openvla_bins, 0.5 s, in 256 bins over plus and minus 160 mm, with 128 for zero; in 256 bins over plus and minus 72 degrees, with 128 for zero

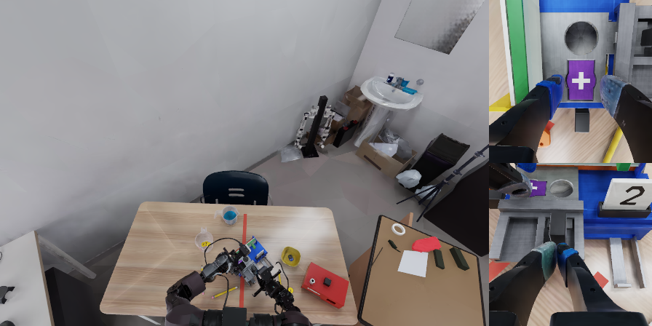R 59 530 1092, -55 -18 82, 78 -47 42, 0. L -22 497 1121, 32 42 85, 61 60 -52, 31. Camera 1238, 1 -67 -74

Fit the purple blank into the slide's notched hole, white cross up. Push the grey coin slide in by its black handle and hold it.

128 128 128 128 128 128 0 128 126 124 128 128 128 89
